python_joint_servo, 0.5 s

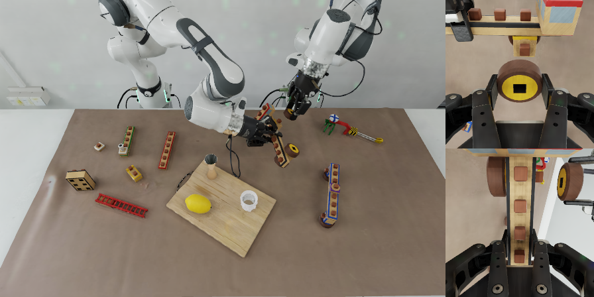R joints 13 19 30 -111 77 143 147, 465 153 170, -5 86 -50, -18 49 86, 32. L joints -44 -35 14 -149 3 130 56, 380 213 208, 17 -20 -97, -98 -10 -15, 52. Camera 1043 -50 897, -59 1 -81, 1 100 1
right.servo_j([0.231, 0.333, 0.523, -1.943, 1.349, 2.504, 2.562])
right.gripper.move(0.032)
left.servo_j([-0.761, -0.607, 0.253, -2.607, 0.051, 2.271, 0.981])
left.gripper.move(0.052)

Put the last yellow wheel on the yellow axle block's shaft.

right.gripper.move(0.000)
left.servo_j([-0.816, -0.586, 0.279, -2.634, 0.018, 2.346, 1.036])
left.gripper.move(0.012)
